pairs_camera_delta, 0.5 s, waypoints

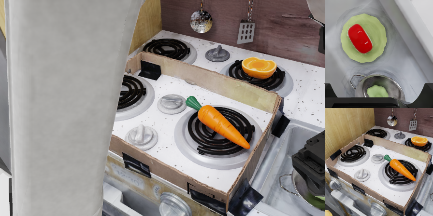R 235 102 415, 32 80 51, -88 45 -15, 50. Camera 340, -7 -75 -65

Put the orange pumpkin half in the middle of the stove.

position x=+1 y=-47 z=-33 rotation rx=-2.2 ry=-5.0 rz=-9.7 grip=+1
